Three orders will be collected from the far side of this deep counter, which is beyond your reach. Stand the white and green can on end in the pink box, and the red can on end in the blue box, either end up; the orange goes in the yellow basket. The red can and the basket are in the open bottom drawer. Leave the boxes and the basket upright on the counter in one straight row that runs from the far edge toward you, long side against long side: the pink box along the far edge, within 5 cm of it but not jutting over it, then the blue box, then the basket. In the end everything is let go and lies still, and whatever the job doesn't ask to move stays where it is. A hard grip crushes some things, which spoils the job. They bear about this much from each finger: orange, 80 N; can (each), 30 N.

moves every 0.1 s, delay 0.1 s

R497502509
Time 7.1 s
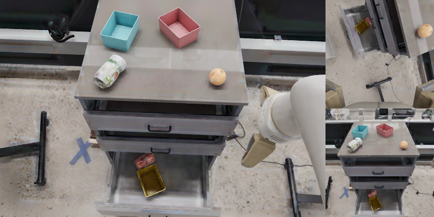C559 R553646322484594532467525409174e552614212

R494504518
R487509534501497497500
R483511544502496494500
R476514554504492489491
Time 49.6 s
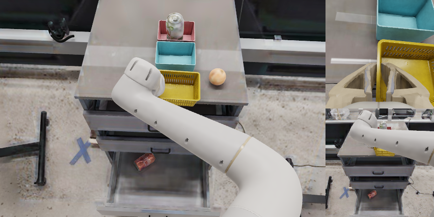C559 R494682382514579560401514505003e537618262

R495509512
R496508510
R496505505
R496502502
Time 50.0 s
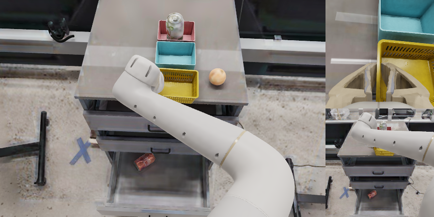C559 R494685386514579560401514505003e536620266

R496501501
R496501501
R496501501
R497501501
R498501501
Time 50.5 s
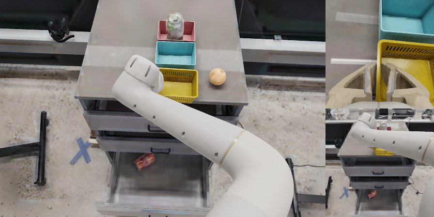C559 R494685386514579560401514504003e536620267

hold
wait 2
R499500500500501500532
R500501500500501500532
R501500500500500500523
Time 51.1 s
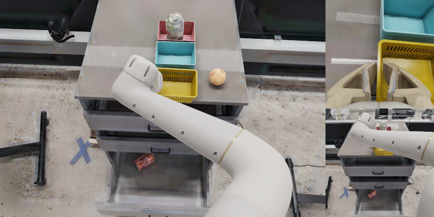C559 R493686386513579560401514504011e536620267

R502499500500500500505
R501492495
R500484490
R499471483
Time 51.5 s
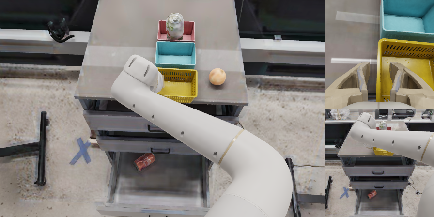C559 R493685385514579559401514505034e536620266

R497463479
R506457481500498501509
R515456485498496501509
R534458494496494502530
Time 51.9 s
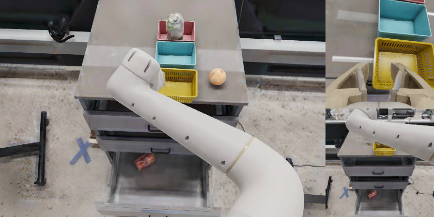C559 R494671378512581558401514502040e538617259

R546461500495492503526
R560469506494492503540
R565477510493491503531
R568493513493491503532
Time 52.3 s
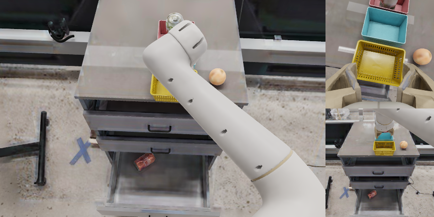C559 R512657377501585552401510486085e543617255

R568504513493491503518
R567518512493491503509
R564527513493492503500
R551534513494494502500
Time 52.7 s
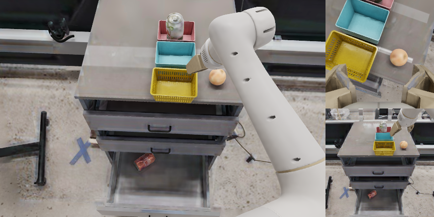C559 R537659381489590543405503469110e548622260

R539536514496497502500
R521530511
R511524509
R502513504
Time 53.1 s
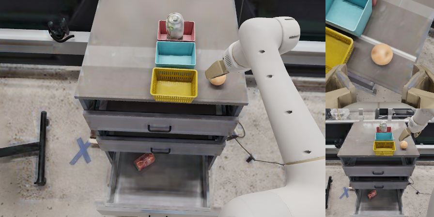C559 R550671386485591538406499465110e552628267

R501507500
hold
hold
hold
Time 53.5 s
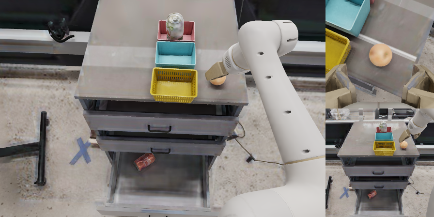C559 R550673386485591538406499465110e552629268

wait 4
R499507503
R497515507
R496524509
R495529511
R496527509
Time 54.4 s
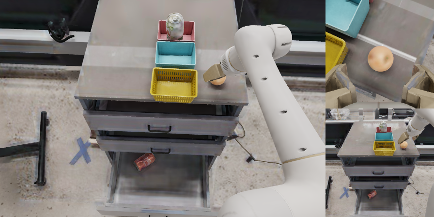C559 R549679389485591539406500465110e552630269

R496523508
R497517506499500500467
R497515505499499500467
R497512505500499500479
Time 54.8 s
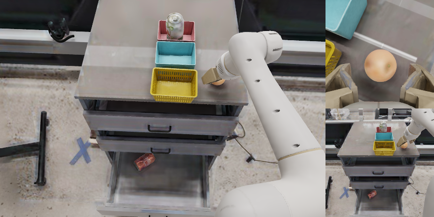C559 R548687392485591538406499465090e552631272

R497511504
R498507502500500500460
R499504501499500500460
R500501500499501500460
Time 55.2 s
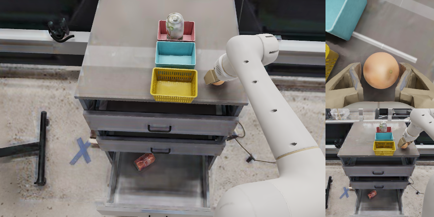C559 R547690393485591538407500464058e552632273

R500501500499501500460
R499501500500500500460
R499501500500500500460
R499494500
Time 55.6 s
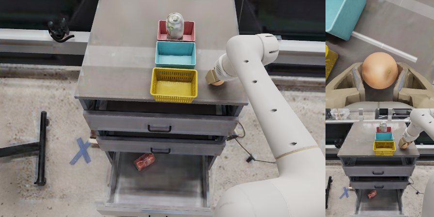C559 R548690393485591538406499465052e552632273

R500487499
R500477499
R500469499
R500471500
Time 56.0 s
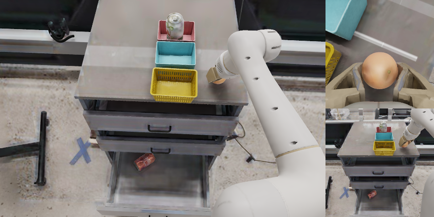C559 R548685392485592537406499465052e551632273

R499477500
R499487500
R499492501
R499496500
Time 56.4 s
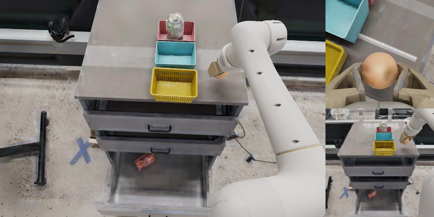C559 R548679392485592537406499465052e550631273

R499496500
R499497500
R499497500
R500498500
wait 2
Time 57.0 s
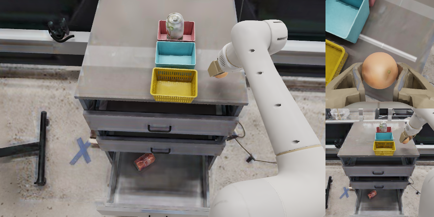C559 R548678392485591538406499465052e550631273

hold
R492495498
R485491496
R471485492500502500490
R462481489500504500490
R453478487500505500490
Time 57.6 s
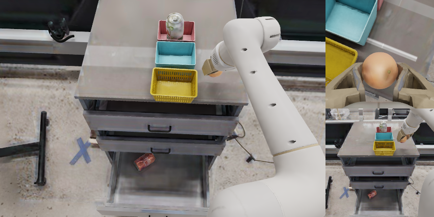C559 R540674390486591538405499468054e547628271

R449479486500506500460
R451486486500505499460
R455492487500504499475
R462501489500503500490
